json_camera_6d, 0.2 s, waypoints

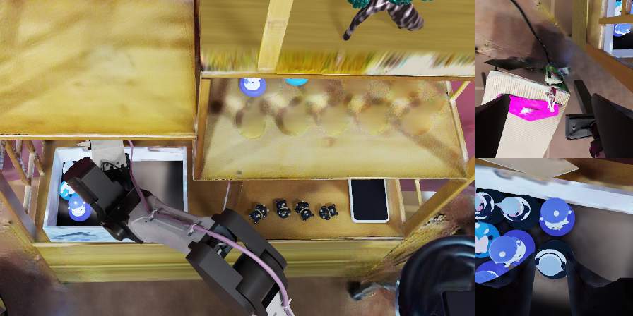R -253 51 1198, -23 -40 89, 97 -17 18, 32. L -488 19 898, -6 -2 100, 100 2 6, 87. Camera 1166, 9 -44 -90
{"right": {"position": [-0.253, 0.051, 1.198], "rotation": [-0.080, -0.901, -0.427, 0.969, -0.170, 0.177], "gripper": 0.032}, "left": {"position": [-0.488, 0.019, 0.898], "rotation": [0.023, -1.000, -0.018, 0.998, 0.022, 0.063], "gripper": 0.087}}

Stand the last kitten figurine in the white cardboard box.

{"right": {"position": [-0.255, 0.056, 1.208], "rotation": [-0.093, -0.906, -0.412, 0.970, -0.175, 0.167], "gripper": 0.014}, "left": {"position": [-0.488, 0.019, 0.898], "rotation": [0.024, -1.000, -0.020, 0.998, 0.022, 0.063], "gripper": 0.087}}
